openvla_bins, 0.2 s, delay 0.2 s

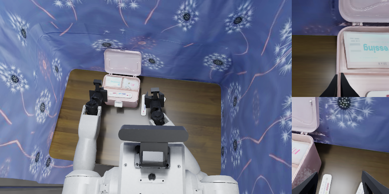R 42 -23 1331, -8 -65 75, 100 -6 5, 61. L -261 -50 1390, 9 -52 85, 99 10 -5, 4. Camera 1411, 0 -36 -93

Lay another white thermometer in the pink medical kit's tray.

140 141 127 121 135 140 178 128 128 128 128 128 128 0
